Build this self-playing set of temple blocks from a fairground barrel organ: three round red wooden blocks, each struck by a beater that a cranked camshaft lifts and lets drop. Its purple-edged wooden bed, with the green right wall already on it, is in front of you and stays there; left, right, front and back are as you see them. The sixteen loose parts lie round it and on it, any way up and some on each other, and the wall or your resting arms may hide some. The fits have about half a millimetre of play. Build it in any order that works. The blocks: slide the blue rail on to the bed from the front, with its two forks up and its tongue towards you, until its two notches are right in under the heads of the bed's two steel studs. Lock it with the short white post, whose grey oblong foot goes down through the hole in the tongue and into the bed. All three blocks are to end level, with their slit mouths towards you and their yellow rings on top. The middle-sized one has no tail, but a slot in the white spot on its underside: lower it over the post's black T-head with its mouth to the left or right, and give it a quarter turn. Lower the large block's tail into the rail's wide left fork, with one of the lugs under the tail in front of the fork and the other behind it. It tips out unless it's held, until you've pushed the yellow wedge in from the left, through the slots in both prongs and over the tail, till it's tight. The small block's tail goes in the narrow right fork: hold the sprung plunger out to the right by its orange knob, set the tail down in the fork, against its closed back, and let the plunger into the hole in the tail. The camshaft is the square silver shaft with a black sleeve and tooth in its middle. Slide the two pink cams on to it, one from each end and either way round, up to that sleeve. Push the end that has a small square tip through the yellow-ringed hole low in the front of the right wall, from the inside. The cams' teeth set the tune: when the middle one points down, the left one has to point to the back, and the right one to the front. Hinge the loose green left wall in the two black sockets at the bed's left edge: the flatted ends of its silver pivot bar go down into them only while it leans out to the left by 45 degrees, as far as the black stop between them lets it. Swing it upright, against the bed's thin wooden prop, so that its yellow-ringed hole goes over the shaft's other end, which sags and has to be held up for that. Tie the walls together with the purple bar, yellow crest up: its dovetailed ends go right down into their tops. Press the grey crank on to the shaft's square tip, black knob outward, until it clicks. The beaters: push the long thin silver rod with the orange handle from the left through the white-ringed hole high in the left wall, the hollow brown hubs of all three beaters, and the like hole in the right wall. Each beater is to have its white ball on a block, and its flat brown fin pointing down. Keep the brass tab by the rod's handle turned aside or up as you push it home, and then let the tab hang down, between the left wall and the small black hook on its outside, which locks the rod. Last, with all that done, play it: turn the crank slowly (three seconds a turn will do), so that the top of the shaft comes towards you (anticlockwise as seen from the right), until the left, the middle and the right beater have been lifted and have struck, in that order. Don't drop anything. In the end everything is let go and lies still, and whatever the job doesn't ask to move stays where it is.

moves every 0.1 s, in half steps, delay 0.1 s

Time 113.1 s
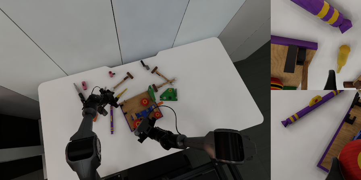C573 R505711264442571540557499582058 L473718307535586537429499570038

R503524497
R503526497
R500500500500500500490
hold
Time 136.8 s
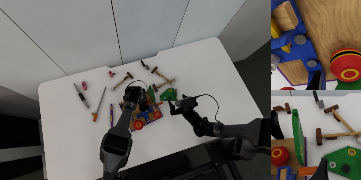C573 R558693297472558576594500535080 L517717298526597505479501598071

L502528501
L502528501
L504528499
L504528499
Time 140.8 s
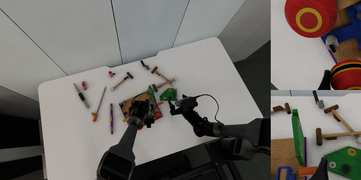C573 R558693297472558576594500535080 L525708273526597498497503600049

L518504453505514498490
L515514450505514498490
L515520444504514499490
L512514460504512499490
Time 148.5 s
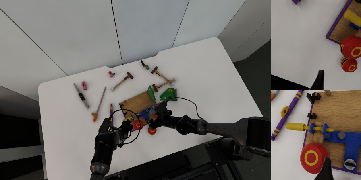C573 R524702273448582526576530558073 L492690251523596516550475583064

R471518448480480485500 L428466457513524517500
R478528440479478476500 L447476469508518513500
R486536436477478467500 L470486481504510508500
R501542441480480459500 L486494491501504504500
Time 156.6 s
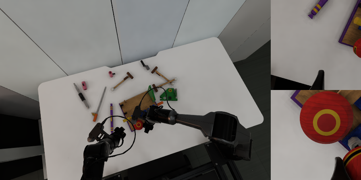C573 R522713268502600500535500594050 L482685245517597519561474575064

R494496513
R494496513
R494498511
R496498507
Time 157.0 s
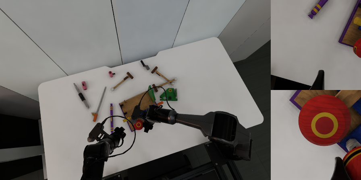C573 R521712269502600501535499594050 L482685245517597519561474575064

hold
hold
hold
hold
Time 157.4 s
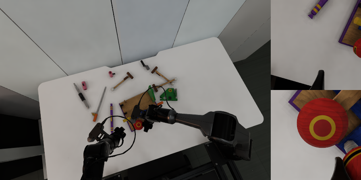C573 R521712270502600501534498594050 L482685245517597519561474575064

R502506501
R502512501501498498490
R502516501
R502520501
R499514502
R497506501
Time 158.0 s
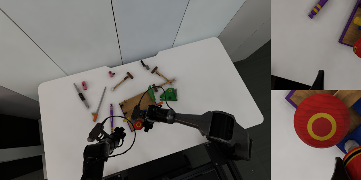C573 R522714270504600501533498594050 L482685245517597519561474575064

R497504501
hold
hold
hold
hold
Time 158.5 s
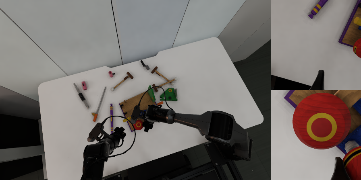C573 R522715270504600501533498594050 L482685245517597519561474575064

hold
hold
hold
hold
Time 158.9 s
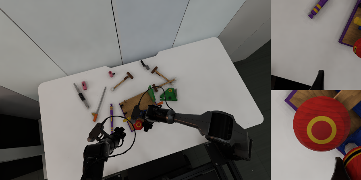C573 R521715270503600501533498594050 L482685245517597519561474575064

R503502499
R500500500499498502490
hold
hold
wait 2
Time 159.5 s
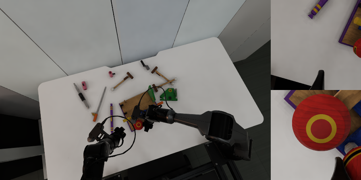C573 R521715270503600501532498595050 L482685245517597519561474575064

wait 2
R498502499
R498504499
R498508499
R500510500
R501514498
R501518498
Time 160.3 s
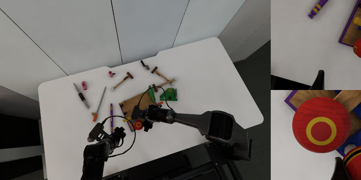C573 R521716270502600502532498595050 L482685245517597519561474575064

R501518496
R501518498
R501516498
R501516498
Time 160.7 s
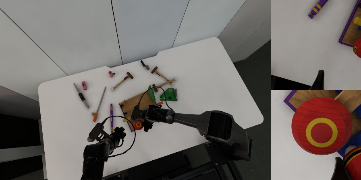C573 R521717270502600501532498595050 L482685245517597519561474575064

R501514498
R501510498
R501506498
R501506498
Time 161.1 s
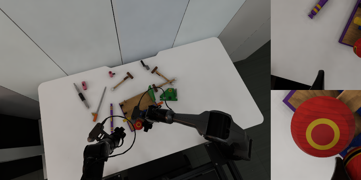C573 R521718270502600501532498595050 L482685245517597519561474575064

R501504498
hold
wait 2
R500500500500486500490
R500498500500470500490
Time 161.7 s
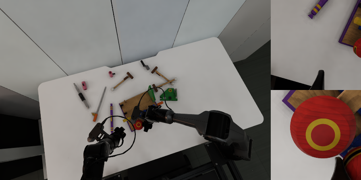C573 R521718270502600501532498595050 L482685245517597519561474575064

R500498500501458498490
R500498500503454499490
R500498500503454499490
R499498502503452499490
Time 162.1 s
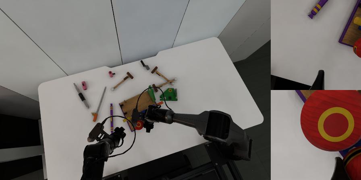C573 R521719270502600501512499599050 L482685245517597519561474575064

R500496500501452498490
R500496500503452499490
R499496502503450499490
R497496503503450499490
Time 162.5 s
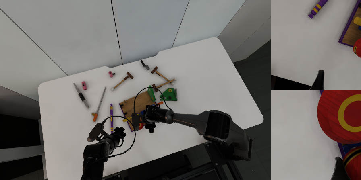C573 R521719270501600501487499599050 L482685245517597519561474575064

R497496501503450499490
R497496501503450499490
R499496504503450499490
R499496504503450499490
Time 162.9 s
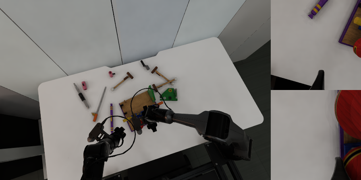C573 R521719269500600502461499592050 L482685245517597519561474575064

R497496503503450499490
R497496503504450499490
R497496503504450499490
R497496503504450499490
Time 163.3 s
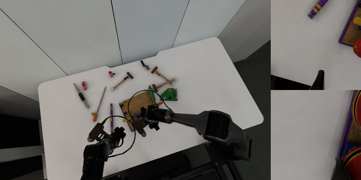C573 R521719269500600502439499579050 L482685245517597519561474575064

R497496503503450499490
R497498503503450499490
R497498503502450501490
R497496503504452501490
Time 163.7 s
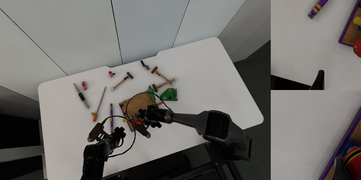C573 R521719270499600502420498560050 L482685245517597519561474575064

R497496501504452501490
R499498502504452499490
R500498500503466499490
R500496500503480499490
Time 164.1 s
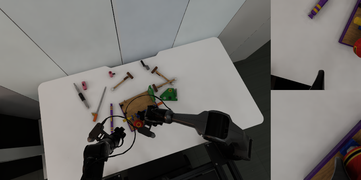C573 R521719270498600502408498539050 L482685245517597519561474575064

R500496500503490499490
hold
hold
hold
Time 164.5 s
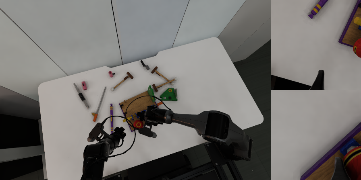C573 R521719270498600502406498534050 L482685245517597519561474575064

hold
hold
hold
hold
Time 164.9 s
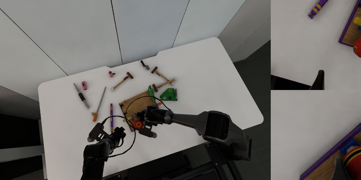C573 R521719270499600503406498533050 L482685245517597519561474575064

R499498502500500500524
R497498501499500502524
R497498501499500502520
hold
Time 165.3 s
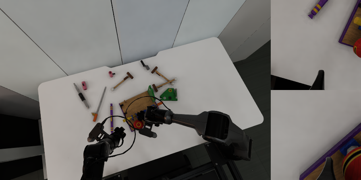C573 R521719270499600503405498532071 L482685245517597519561474575064

hold
hold
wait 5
R500486500 L497500528508506503480
R501474498 L495502558513510505480
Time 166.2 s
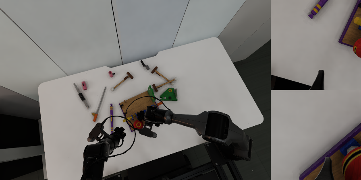C573 R521718270498600503405498532072 L482685245517597519561474575060

R501462498 L493506584521512507490
R503452499 L491508594523514508500
R505452498 L491510594523514508500
R505468498 L490510592523514508500
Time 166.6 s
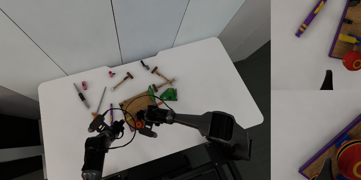C573 R520713270497600503405496532072 L481686257516595528567469568045

R505482498 L489512594522514510500
R505494498 L491512594524514510500
R505496498 L494508568517508506500
R503496497 L494510568517508506500
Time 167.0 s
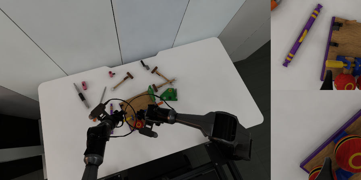C573 R520710270497600503405496532072 L479688272513592538573465558045

R503496497 L491512575518510508500
R503496497 L489516589521512512500
L492510567518508508500
L490512566518508508500
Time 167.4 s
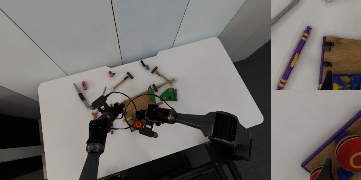C573 R521710270498600503405497532072 L478690283511588545578464551045

L488514574520508511500
L485518588523510514500
L489512564518506510500
L486514565519508513500
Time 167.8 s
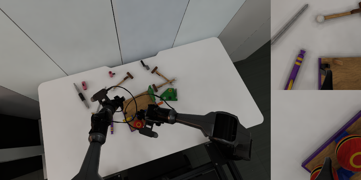C573 R521710270498600503405497532072 L476693294509584553583464543045

L484518573520508515500
L482522585523510518500
L480524588525510519500
L478526590526510522500
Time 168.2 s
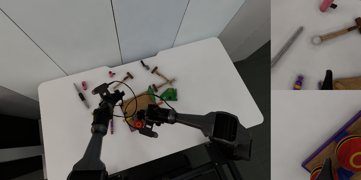C573 R521710270498600503405497532072 L474696306505579561588467535045

L478524583525508521500
L475528580526508524500
L473530580527508526500
L475526568523508525500
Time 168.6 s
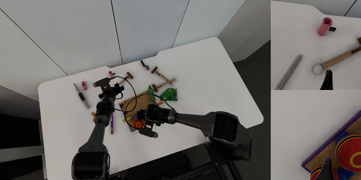C573 R521710270498600503405497532072 L471702319500571570593473526045

L476526564523508527500
L478524558521508526500
L478524554521506524500
L481518538515502518500
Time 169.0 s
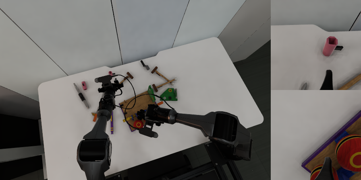C573 R521710270498600503405497532072 L467707329495562578597484519045

L483514530514502515500
L485512526512502515500
L485510525513500513500
L487510521511500512500
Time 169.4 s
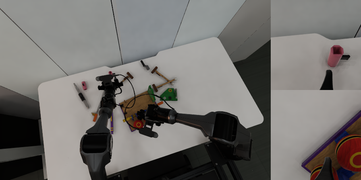C573 R521710270498600503405497532072 L465711334492557582598491516045

L487508519509500510500
L488508517509500510500
L488506517509500510500
L489508515509500510500
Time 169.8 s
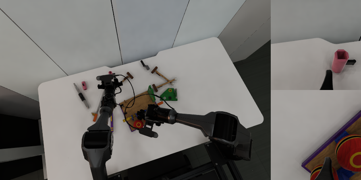C573 R521710270498600503405497532072 L464713337490553584599496514045

L492504512506500506500
L493500508505498504500
L496498505
L494496504
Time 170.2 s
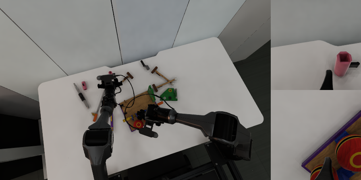C573 R521710270498600503405497532072 L463714338489551585599498514045

L495498502
L495498502
L495498502
hold
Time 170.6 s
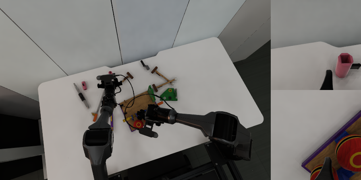C573 R521710270498600503405497532072 L462714338488550586599499514045

hold
hold
hold
L501504504
L501506511
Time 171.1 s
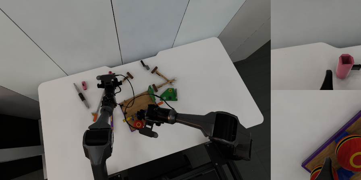C573 R521710270498600503405497532072 L462713339488550586599499515045

L501506511
L501508511
L502510511497502501500
L501512509
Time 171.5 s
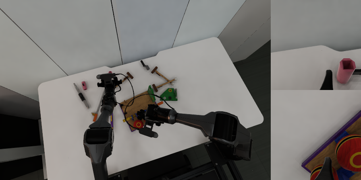C573 R521710270498600503405497532072 L462714341487549587599499515045

L501514509
L501514509
L501514509
L501514511
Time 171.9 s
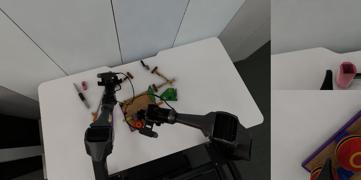C573 R521710270498600503405497532072 L462715343488548587599500514045

L501514511
L501514511
L501514511
L501514511
